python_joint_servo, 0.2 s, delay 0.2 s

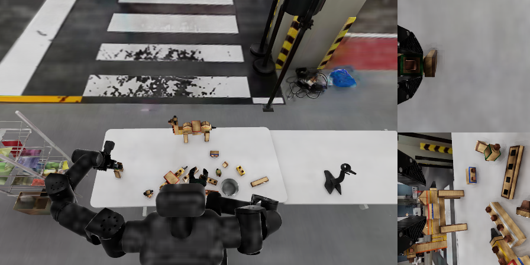R joints -26 -39 76 -125 123 -2 87, 389 -80 235, 86 -11 -50, 14 99 2, 47. L joints -73 64 -92 -74 87 50 0, 473 449 126, 26 -7 -96, -19 -98 2, 31. Camera -94 -38 1429, 53 -4 -85, -4 -100 2
right.servo_j([-0.447, -0.678, 1.334, -2.183, 2.140, -0.030, 1.511])
right.gripper.move(0.047)
left.servo_j([-1.271, 1.112, -1.598, -1.293, 1.513, 0.867, 0.005])
left.gripper.move(0.031)

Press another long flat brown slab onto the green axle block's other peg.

left.servo_j([-1.239, 1.113, -1.583, -1.387, 1.605, 0.865, 0.139])
left.gripper.move(0.016)
